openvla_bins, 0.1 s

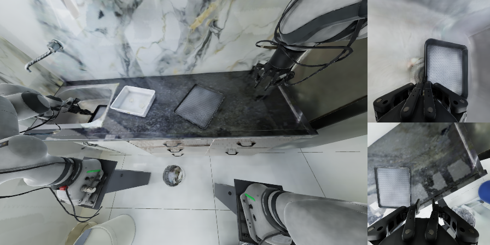R 366 -169 484, 7 46 89, 86 43 -29, 40. L -930 -81 1053, 51 29 81, 86 -12 -50, 4. Camera 659, -7 -46 -89

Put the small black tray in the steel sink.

128 128 128 128 128 128 114 128 128 128 128 128 128 53
